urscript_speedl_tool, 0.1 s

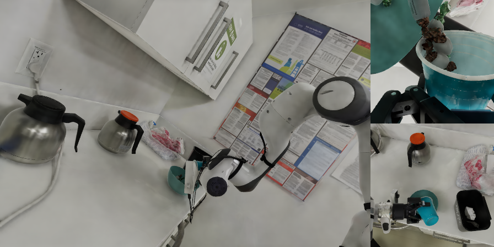R 288 282 960, 8 21 97, -48 -85 22, 76. Camera 425, 9 14 99, 85 -53 0

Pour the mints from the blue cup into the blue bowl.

speedl(in_tool([0.030, 0.027, -0.016, -0.01, 0.00, -0.57]), a=5)
rq_move(37)
